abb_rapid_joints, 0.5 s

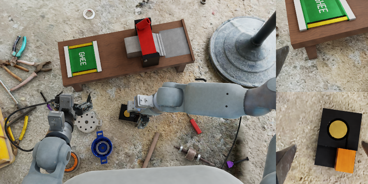R joints -7 60 -80 83 38 -25 -16, 348 11 74, 2 42 -91, 100 -2 1, 87. L joints 93 -71 -26 -114 -17 28 -5, 414 221 221, 80 -9 -60, -12 -99 0, 101. Camera 104 7 1197, 29 -2 -96, -5 -100 0
T_ROB_R: MoveAbsJ [-6.7,60.3,-80.1,82.9,38.2,-25.5,-16.5], vmax, fine, tool0;
T_ROB_R: g_MoveTo 86.7;
T_ROB_L: MoveAbsJ [92.8,-70.9,-26.1,-114.3,-17.1,27.6,-5.5], vmax, fine, tool0;
T_ROB_L: g_MoveTo 101.4;

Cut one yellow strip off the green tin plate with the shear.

T_ROB_R: MoveAbsJ [-1.0,60.6,-89.4,80.2,26.0,-9.7,-30.5], vmax, fine, tool0;
T_ROB_R: g_MoveTo 47.3;
